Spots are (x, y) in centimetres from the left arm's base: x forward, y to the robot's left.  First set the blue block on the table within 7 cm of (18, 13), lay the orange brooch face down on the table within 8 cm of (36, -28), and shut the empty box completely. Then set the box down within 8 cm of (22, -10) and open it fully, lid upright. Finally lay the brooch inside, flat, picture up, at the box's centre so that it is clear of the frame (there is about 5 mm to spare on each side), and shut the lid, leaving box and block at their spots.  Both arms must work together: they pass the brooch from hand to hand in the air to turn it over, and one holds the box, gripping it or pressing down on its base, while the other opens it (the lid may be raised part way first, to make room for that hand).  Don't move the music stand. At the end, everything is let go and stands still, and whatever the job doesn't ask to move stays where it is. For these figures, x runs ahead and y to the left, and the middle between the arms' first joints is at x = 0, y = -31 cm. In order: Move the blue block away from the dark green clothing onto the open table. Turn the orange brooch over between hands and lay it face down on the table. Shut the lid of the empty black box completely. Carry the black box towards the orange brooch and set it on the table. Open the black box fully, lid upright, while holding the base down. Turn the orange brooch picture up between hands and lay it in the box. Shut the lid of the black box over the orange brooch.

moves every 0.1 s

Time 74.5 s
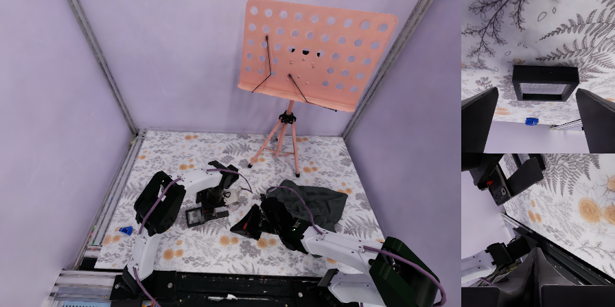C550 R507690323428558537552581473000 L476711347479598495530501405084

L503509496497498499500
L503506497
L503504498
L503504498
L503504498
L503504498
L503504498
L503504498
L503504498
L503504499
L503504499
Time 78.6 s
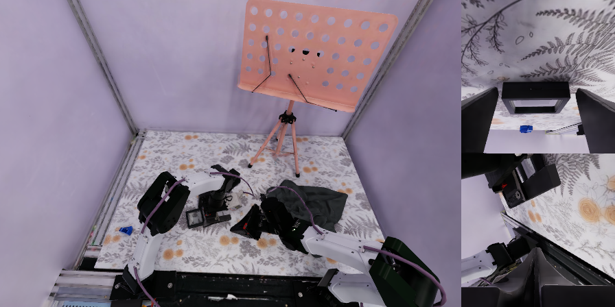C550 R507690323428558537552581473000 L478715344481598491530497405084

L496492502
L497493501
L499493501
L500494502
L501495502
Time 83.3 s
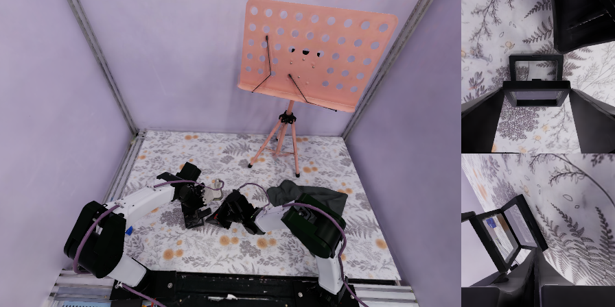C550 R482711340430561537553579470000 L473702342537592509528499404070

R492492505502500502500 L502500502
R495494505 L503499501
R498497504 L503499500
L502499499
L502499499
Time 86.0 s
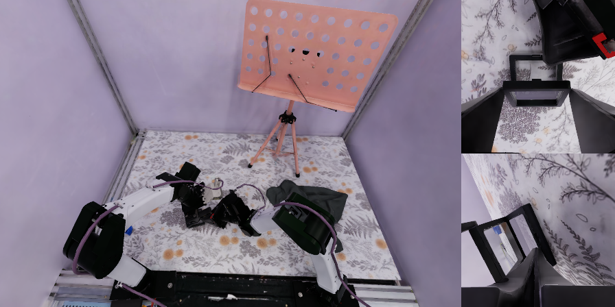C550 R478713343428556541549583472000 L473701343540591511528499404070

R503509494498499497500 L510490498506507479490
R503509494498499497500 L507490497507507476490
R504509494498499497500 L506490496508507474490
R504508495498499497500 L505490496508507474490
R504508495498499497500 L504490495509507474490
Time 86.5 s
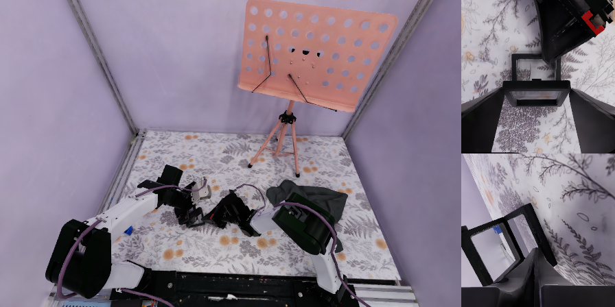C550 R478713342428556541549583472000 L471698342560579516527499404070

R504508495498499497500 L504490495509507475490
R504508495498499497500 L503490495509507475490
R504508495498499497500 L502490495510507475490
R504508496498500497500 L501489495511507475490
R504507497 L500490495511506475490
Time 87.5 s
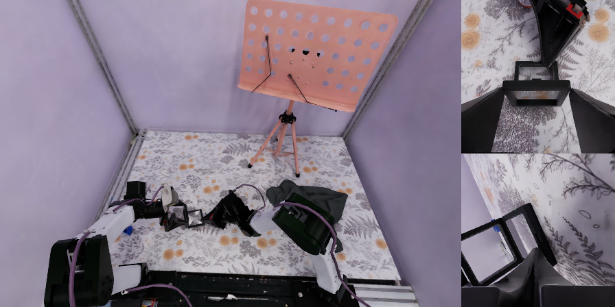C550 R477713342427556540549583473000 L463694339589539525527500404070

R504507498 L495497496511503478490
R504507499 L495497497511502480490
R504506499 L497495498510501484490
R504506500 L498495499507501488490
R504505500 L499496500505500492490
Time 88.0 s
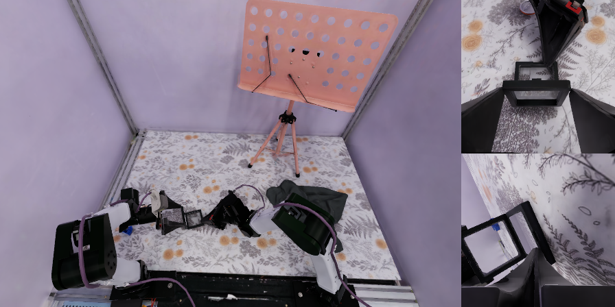C550 R477713341427556540549583473000 L460696338593525526527500404070

R505505501 L499498501503500494490
R505505501 L498500502501499495490
R504505501 L496502503500499496490
R504505501 L497502503500499496490
R504505501 L497501503
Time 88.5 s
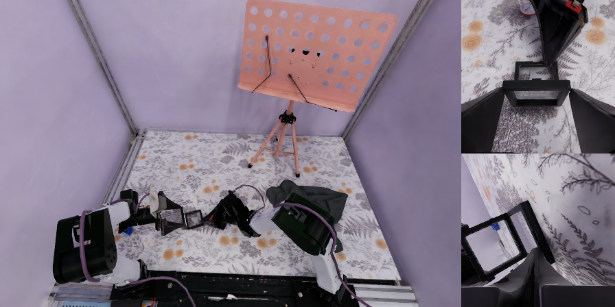C550 R477713341427556539549583473000 L459697338594523527527500404070

R504505501 L498500502
R504505501 L498500503
R504505501 L498500503
R504505501 L498500503
R504504501 L498500503
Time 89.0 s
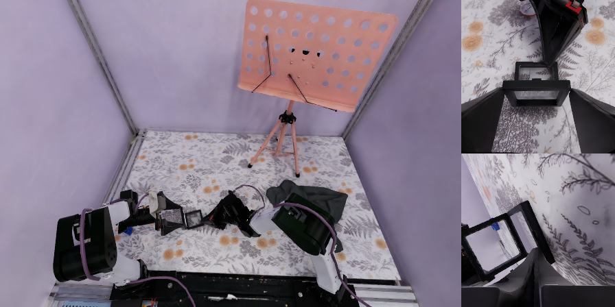C550 R477713341427556539549583473000 L459697338594522527527500404070

R504505501 L498500503
R504505501 L498500502
R504505501 L499500502
R504505501 L499500502
R504505501 L499500502
R504505501
R504505501
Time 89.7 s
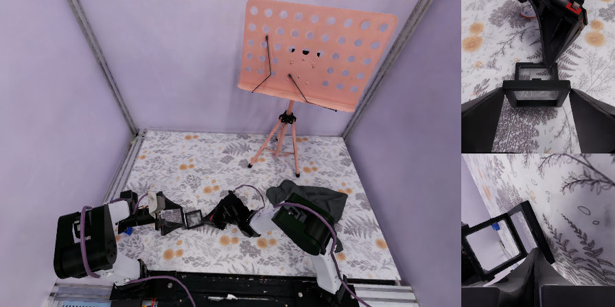C550 R477713341427556539549583473000 L459697338594521527528499404070

R504505501
R505505500499501497500
R506505499498501496500
R506500499498501496500 L499501501500500501516
R505494499497501496500 L499501500501500501516
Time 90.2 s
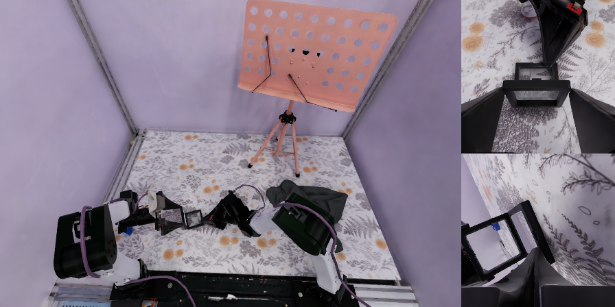C550 R477713341428557539550582472000 L459697338594520528528499404076

R506487498497500496500 L499501500501500501515
R506480497498500497500 L501501497
R508474495499498497500 L504502495
R510468494500496498500 L503502495
R514467497499495495514 L503502495
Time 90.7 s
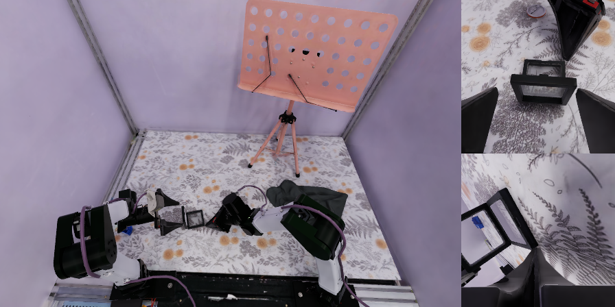C550 R484715335435569532561572466000 L458697340594520529529501404084

R516463503499495494506 L503502495
R513457516499495492506 L503502495
R516461526498496488500 L502502496
R514459537500497487505 L502502496
R514459541501497487505 L502502496
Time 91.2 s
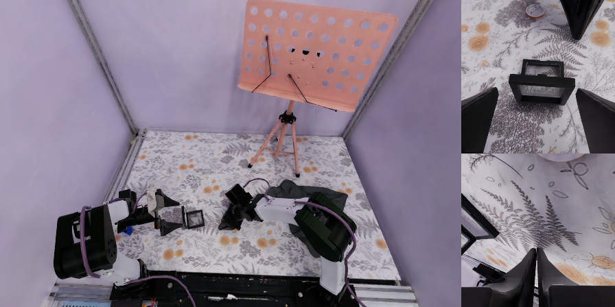C550 R497714334456588515579546461005 L458697339594520529529500404084

R511462544502497486510 L500500495
R512469545503497485508 L499498492498500500500
R514474546503497484522 L496491494495497499500
R516476548504498483517 L492484498493494498500
R516476549504498483530 L491474507495493499500
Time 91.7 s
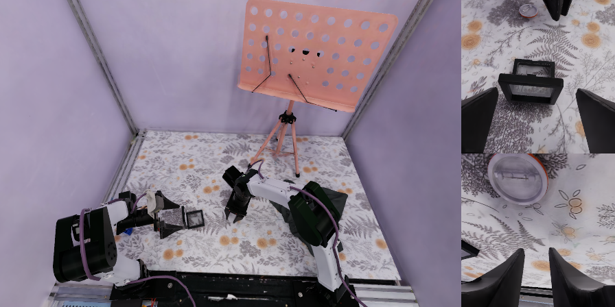C550 R507712341482598502591517462029 L459696336594521527529496404084

R513477548504498485519 L491469514497493500500
R506477542506498492514 L493473515498495500500
R502479539507499495517 L496476514499496500500
R498480538508500497516 L497481513500496500500
R491479543510501500512 L498481512501497501500
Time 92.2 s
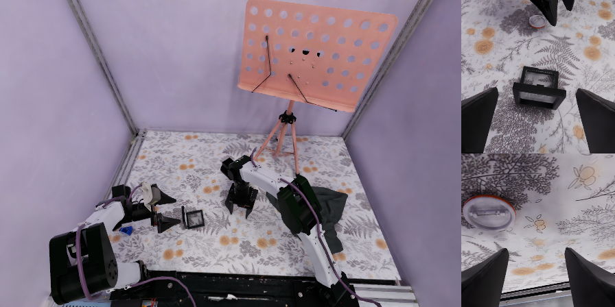C550 R516712346508599489594489467063 L457687339592522533535493407084

R488481543512502503500 L499482512503498501500
R485481540513503506506 L499486511503499502500
R480481539514504509506 L498489511504499502500
R474481541515504512505 L498489510505500502500
R471483542516505514500 L498488510507500502500
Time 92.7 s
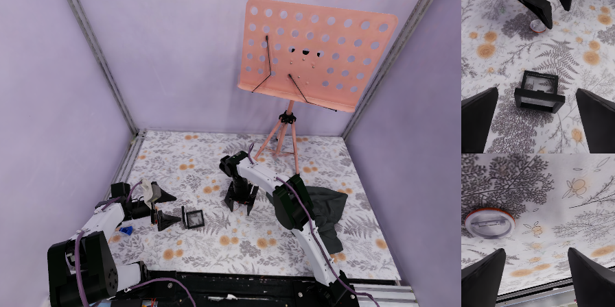C550 R517712349513598486593483468069 L458685340592522533535492407084

R470483542516505515500 L498488510507500502500
R471483540516506515500 L499489509507500502500
R471482540516505515500 L498490509506500502500
R472481538516505515500 L498491508506500502500
R472481537515505514500 L498492508505500501500
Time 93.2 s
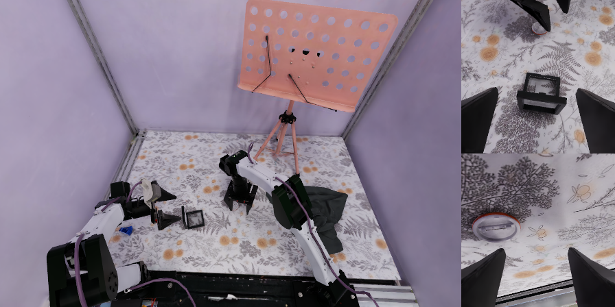C550 R517712350513598486593483468069 L458683340592522533535495407084

R472482537515505514500 L498493508505500501500
R472482537515505514500 L498493507504500501500
R475484533515505513500 L498494506503500501500
R479489527513504511500 L499496503
R483492521510502509500
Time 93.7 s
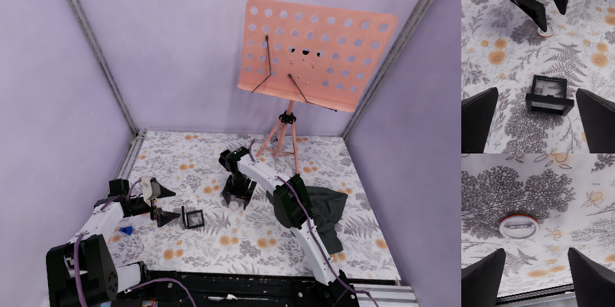C550 R513710355507599492593491463069 L457681342591522534535499406084

R485491517509501508500
R489490513507500506500
R492490510506500505500
R495490506504500503500
R498493503502500502500
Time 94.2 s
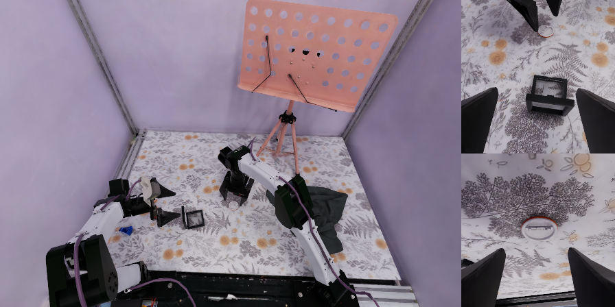C550 R510708359501600499593499462069 L457681342591522534535499406084

R500497500
R501501499
R502503498
R502503498
R502503498
R502503498
R502503498
R501503498
R501503498
R501503498
R503509499
R504514501
R504520501
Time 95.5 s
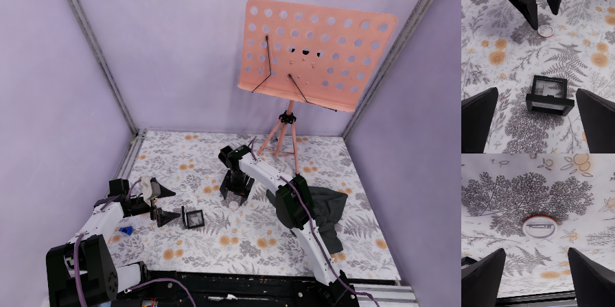C550 R510708359500600499592499462069 L457681342591522534535499406084

R503522502
R501520502
R499519501
R499519501
R500520500
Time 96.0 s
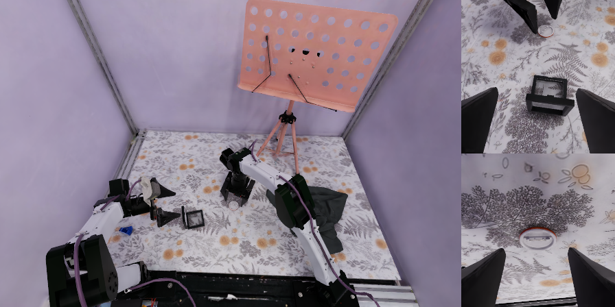C550 R511712360500600499592500461069 L457681342591522534535499406084

R500518500
R500519499
R500520499
R500519499
R500517499
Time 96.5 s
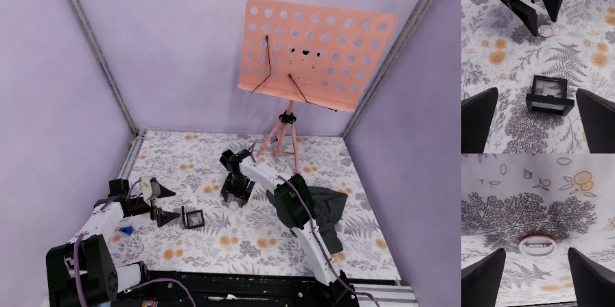C550 R511714360500600500592500461069 L457681342591522534535499406084

R500515499
R501515498
R502515497
R502515497
R502514497
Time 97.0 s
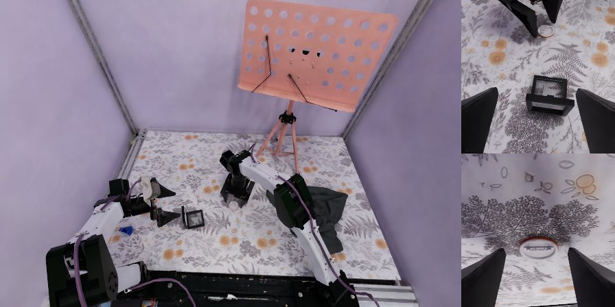C550 R511715360500600500592500461069 L457681342591522534535499406084

R501511498
R501508498
R500505499
R500505499
R500505499
R501505499
R501505499
R501505499
R501505499
R501504499
R501504500
R501504499
R501504500500500499460
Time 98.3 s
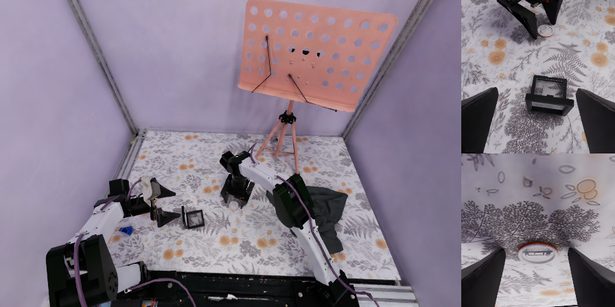C550 R511716360500600499592500462065 L457682342591522534535499406084

R501504499500500499460
R502504500500500499460
R502504501500500499460
R502505501500500499460
R501504500500500499460
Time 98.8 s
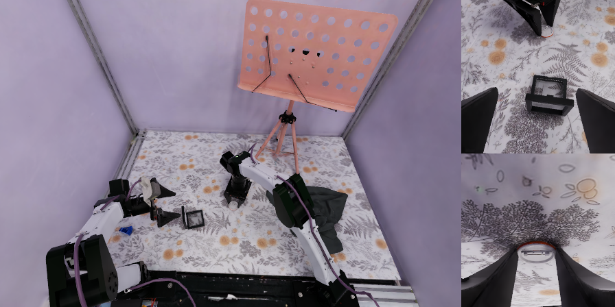C550 R511716360500600499593500462042 L457682342591522534535499406084

R495498499499499503490 L503498502499500498500
R489492497498498508490 L505496504498500497500
R485482497499497515490 L511494505497502496500
R481472498500496522490 L514491508498504495500
R480465496501496529490 L518489509499505495500
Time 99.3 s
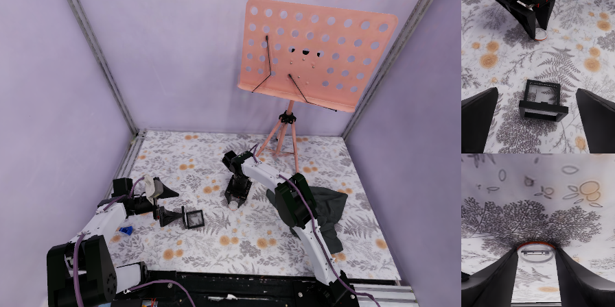C550 R511716359492600497593506463042 L461681342593521531533493406084

R480459496502496533490 L520489509499505495500
R480452495504496536490 L521490509498506494500
R479446497505497538490 L521490510498506494500
R479439500507498539490 L520489511499506494500
R479432504508499541490 L521490510499506494500
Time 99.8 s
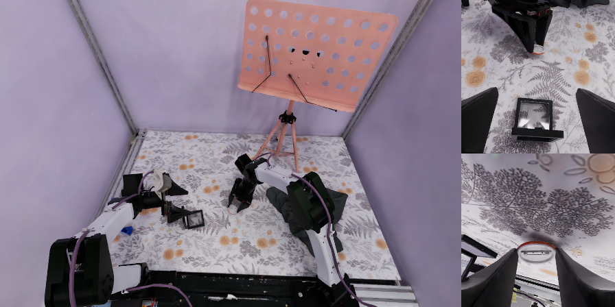C550 R509714353462592493587533463042 L469680343596518523525487404084

R479427507509500541490 L522489509499506494500
R479424508509500542490 L522489509499506493500
R480424506509499541490 L522489509499506493495
R482425504508499541490 L522489509499506493495
R485425503508499541490 L522488509500507494495
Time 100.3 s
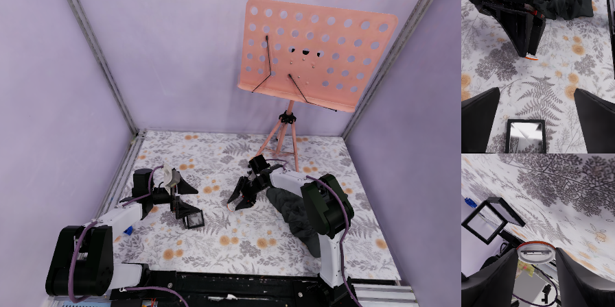C550 R508705353432573497568562461042 L478678344598513515517479404080

R487424502509498541490 L522486509500507494500
R488422503510498541490 L521486508500507494500
R488428504510497533490 L515486509502505495500
R490427503511496533490 L515485509503505495500
R492426502512496533490 L516485510503505495500
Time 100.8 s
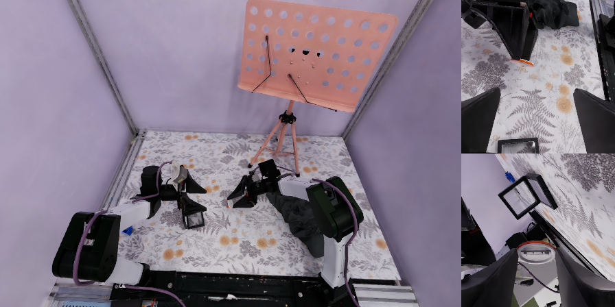C550 R506696352413549500545580460042 L484677345599509507509473404079

R496425498511496536490 L520485510503506494500
R498425496511496536490 L522485511502506494500
R498423496513496536490 L522483512503506494500
R498429497514495530490 L516482512505504495500
R499437497513496526490 L514481513506503495500
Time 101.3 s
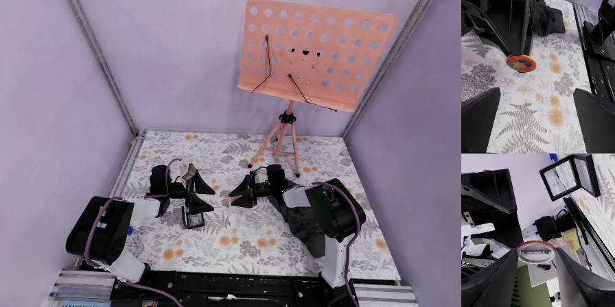C550 R505686351402520503517591463042 L492677344600504499501466406079

R500447498511496522490 L513482513506503496500
R502459496508497519490 L513484513506503496500
R502470497507498514490 L511487512506502497500
R502474498507499511490 L507489511507501497500
R501476500508499508490 L505491510507501498500
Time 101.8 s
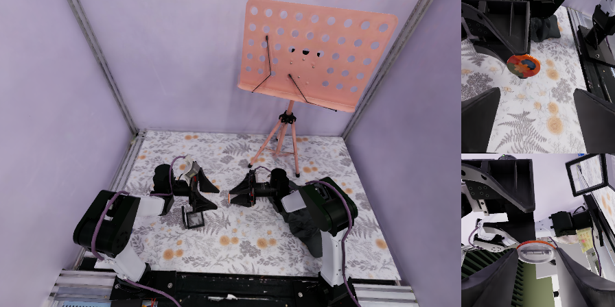C550 R505682351400506505504594465042 L495676345600502496496465406079

R500479501508500506490 L505492511508501498500
R500481502507500505490 L505492511508501498500
R500481501507500504490 L504492511508500498500
R500480501506499504490 L503491510507500499500
R500479501506499504490 L503490510507499499500
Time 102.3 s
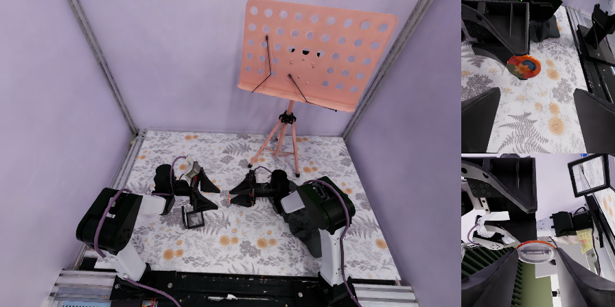C550 R505682351400504505502594466042 L496676345600501494495466406079

R500479501506499504490 L503490510507499499500
R500480501506499503490 L503490510507499499500
R500481501506500503490 L502491509507499499500
R500482501505500503490 L501495507505499499500
R500482501505500502490 L500498504503499499500
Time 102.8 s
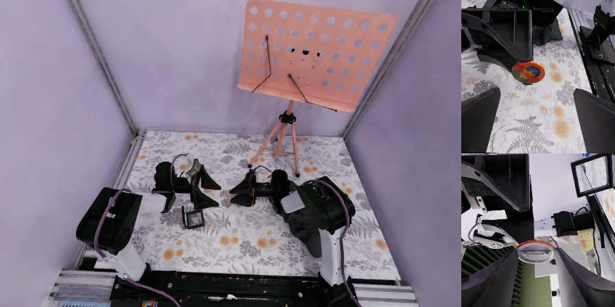C550 R505681351400502505501595467042 L496674347600501494494471405079

R500484501505500502490 L500499503
R500487501504500502490 L500501502
R500494502 L500502501
L500502501
R500503501
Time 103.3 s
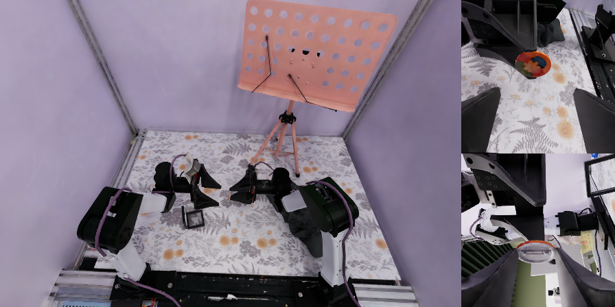C550 R505676351400500505499596472042 L496674347600500494494473404079

R500504500
R500504500
R500504500
R500504500
R500503500
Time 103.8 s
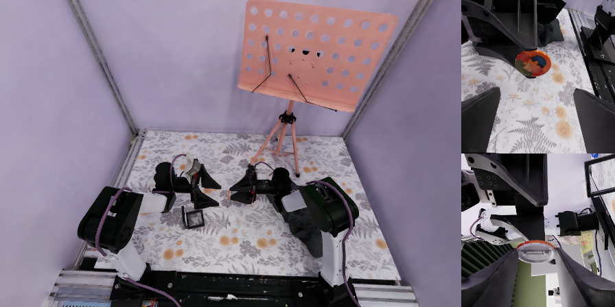C550 R505676351400500505498596472042 L496674347600500494494472404079

R500504500
R500503500
R500503500
R500504500 L503500505500497501500
R500503500 L507500511499494501500
R500503500 L513499513499494501500
R500502500 L518497512500495500500
L515499509500497500500
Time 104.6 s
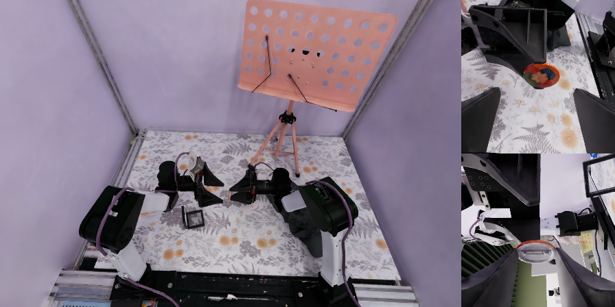C550 R505677351400500505499596472042 L499673350600500498499472404079

L514501505
L512500503
L512497501
L510497501501500500500
L508497499501502500500
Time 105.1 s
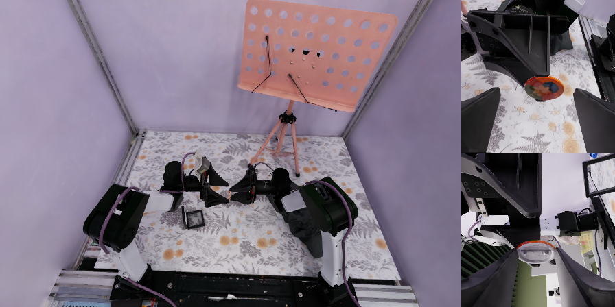C550 R505677351400500505499596471042 L504674350600501500500471404079

L508498497
L508499495500504500500
L506501494500504500500
L503500494500504500500
L501500495500504500500
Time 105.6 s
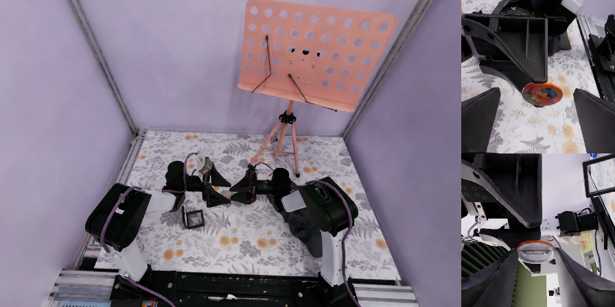C550 R505677351400500505499596471042 L506674350600501498498471404079

L501498495500503500500
L501498495500503500500
L501498496500503500500
L501498496500503500500
L501498496500503500500
L501499496500503500460
L500500496500502500460
L500500497500501500460
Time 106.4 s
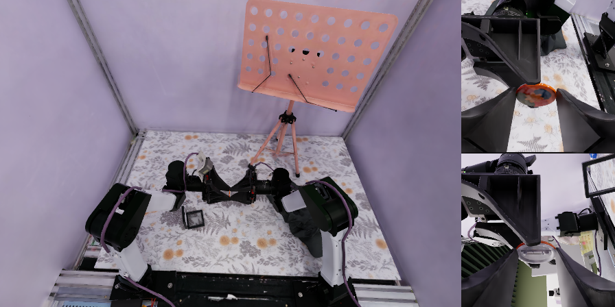C550 R505677351400500505499596471042 L507673348600500494495471404042

L500500500500499500460
L500500501500499500460
L500500501500499500460
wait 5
R500500499500500500521
R500500500500500500521
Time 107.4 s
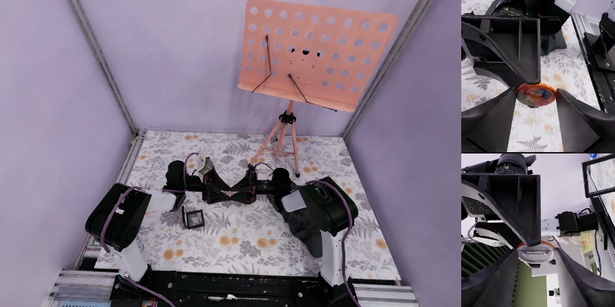C550 R505677351400500505499596471042 L507673348600500494495471404042

R500500500500500500521
hold
hold
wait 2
R508499497501498500500 L496508497500501503490
R517498493502496500500 L492516495499502506490
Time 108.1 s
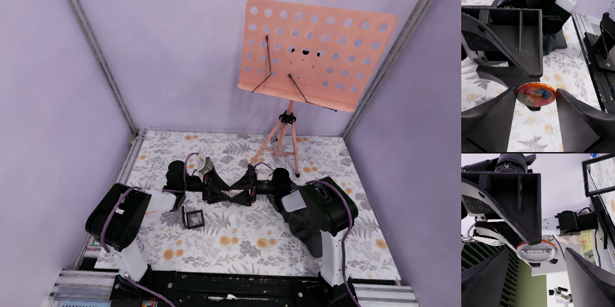C550 R505677351400500504499596471062 L507674349600501495495471405042

R531495496502504500500 L485523494499500513490
R542492499502512500500 L479526495500498518490
R535491497503513500500 L481518496501498516490
R533480493506517501509 L478514495503500519490
R532476489507520502509 L476516492502503522490
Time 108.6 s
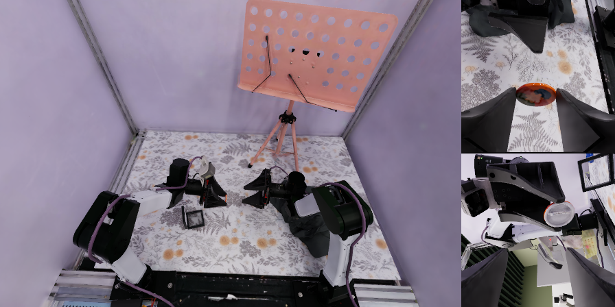C550 R518677351401502514497595468065 L503681346598517495501470405042

R526482488506518501507 L479514491501503519490
R531480491506521501507 L476514487500504520490
R533479494505524501507 L473517482499505522490
R529485493503521501505 L477513486499504518490
R531483493503523501506 L476510487500505520490
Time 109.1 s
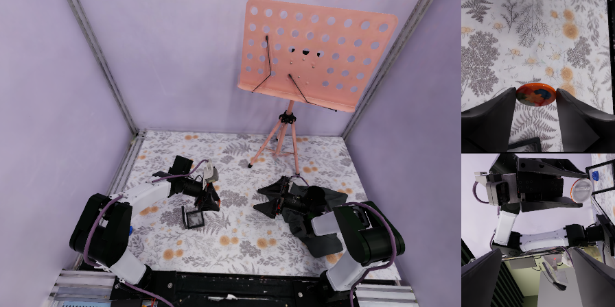C550 R530671343407501537490596473078 L496687343590543492505472404042

R533485495502524500505 L475512486500505523490
R531492494498523500506 L472513486501506526490
R527495495497519499500 L471515486501506528490
R514501498496511500500 L471517484500506529490
R507508498495505499500 L471517484499506530490
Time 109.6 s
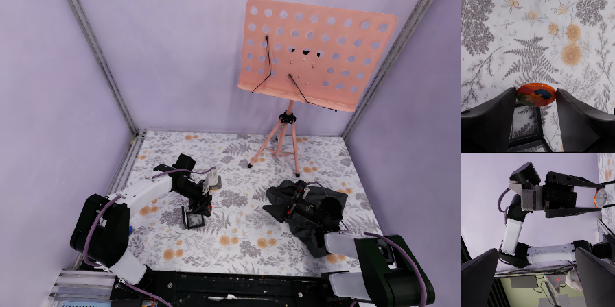C550 R538665340416498554485597480084 L488692341574567490508476403042

R504510499495503500500 L471517487499506530490
R503508499496502500500 L470516490499506530490
R503507499497502500500 L470518491499505530490
R503507499497502500500 L469519491498505531490
R502507499498502499500 L469519491498504531490
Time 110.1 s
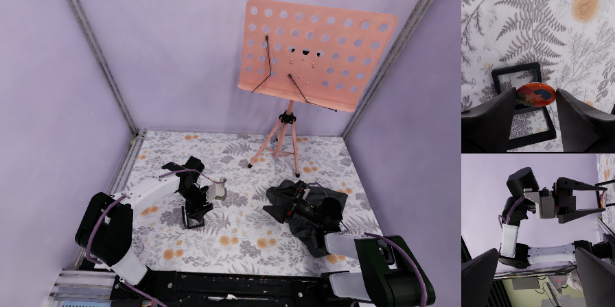C550 R538666340416499554485596478084 L478698337542590488510483402042

R502507499498502499500 L469517493498504531490
R502506500 L469515495499504531490
R502504501 L469514495499503532490
R502501502 L474514501502498530490
L478513507505494527490
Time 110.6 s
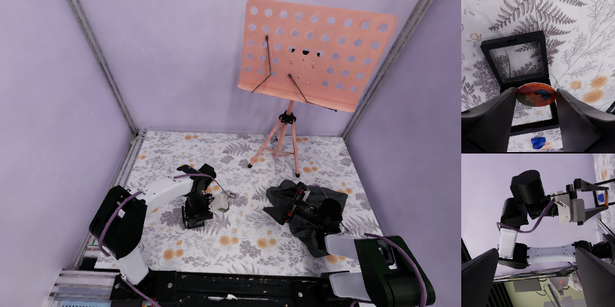C550 R539667339417501555485596475084 L470704336508599490509490401042

L483509508505493520490
L492505510504492512490
L501503510504493504490
R499498499 L507503510504493500490
R499498499 L509504508503494499490
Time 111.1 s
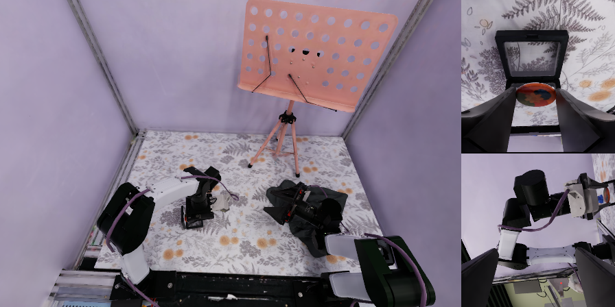C550 R539668340417501556485596475084 L468706339497600497517497401042

R499498499 L510505507502495498490
L510505507502495498490
L510505507502495497490
L508504506501496498490
L506503504
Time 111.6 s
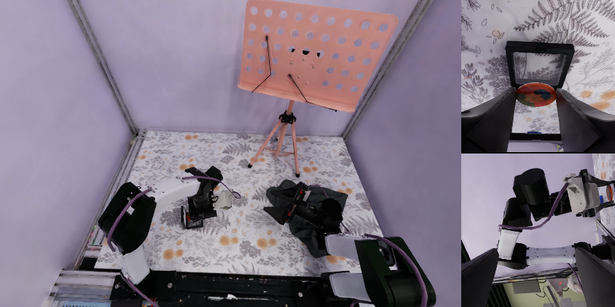C550 R539667340417501556485596476084 L470707341499600500521500402042

L504503502
L504502502
L504502502
L504502502
L503502501
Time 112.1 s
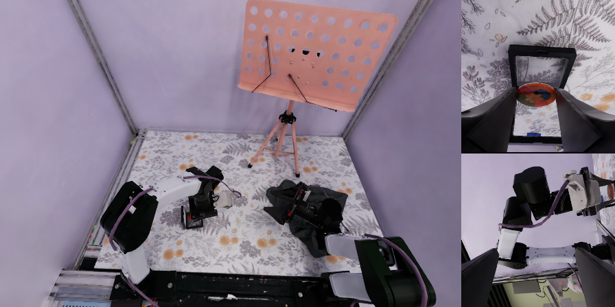C550 R539667340417501556485596476084 L471708341499600500522500403042

L502501499
hold
hold
hold
hold
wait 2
